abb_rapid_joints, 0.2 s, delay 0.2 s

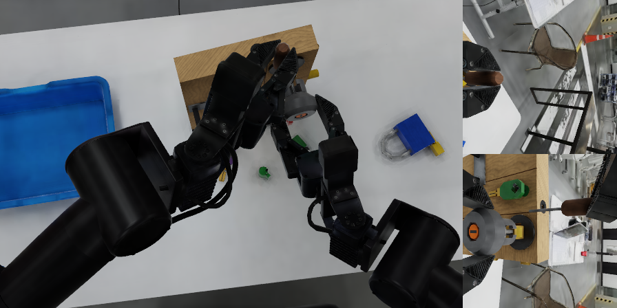R joints -5 -33 39 -115 -39 21 -39, 500 -103 269, 90 12 -42, 14 -99 0, 60. L joints -40 28 -47 -115 61 46 29, 538 -68 408, 71 -55 -44, -61 -79 1, 19. Camera 233 38 1178, 22 -2 -98, -11 -99 0
T_ROB_R: MoveAbsJ [-4.8,-32.7,38.6,-115.0,-39.3,21.5,-39.3], vmax, fine, tool0;
T_ROB_R: g_MoveTo 59.9;
T_ROB_L: MoveAbsJ [-39.5,27.8,-47.1,-115.0,60.9,46.3,29.4], vmax, fine, tool0;
T_ROB_L: g_MoveTo 18.7;

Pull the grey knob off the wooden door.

T_ROB_R: MoveAbsJ [3.7,-38.0,39.2,-122.3,-37.4,17.7,-42.4], vmax, fine, tool0;
T_ROB_R: g_MoveTo 18.3;
T_ROB_L: MoveAbsJ [-33.9,38.4,-42.6,-125.0,64.2,44.6,28.8], vmax, fine, tool0;
T_ROB_L: g_MoveTo 0.0;
